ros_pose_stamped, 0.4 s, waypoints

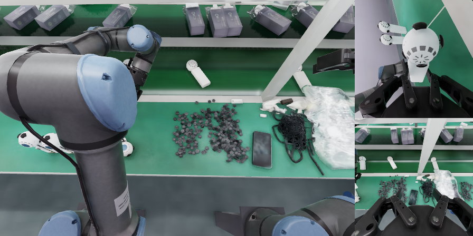R 377 -363 416, 47 -1 -88, 0 -100 1, 88. L 444 240 98, -74 41 -54, 47 -26 -84, 50. Camera 77 0 752, 44 2 -90, 2 -100 -1
right_pose: {position: {x: 0.3767, y: -0.3633, z: 0.4163}, orientation: {x: 0.971, y: -0.001, z: 0.240, w: 0.005}}
right_gripper: {position: 0.0876}
left_pose: {position: {x: 0.4439, y: 0.2398, z: 0.0981}, orientation: {x: -0.755, y: -0.447, z: 0.243, w: 0.414}}
left_gripper: {position: 0.0505}

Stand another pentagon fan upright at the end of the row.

left_pose: {position: {x: 0.3464, y: 0.2907, z: 0.1189}, orientation: {x: -0.603, y: -0.576, z: 0.133, w: 0.536}}
left_gripper: {position: 0.0098}
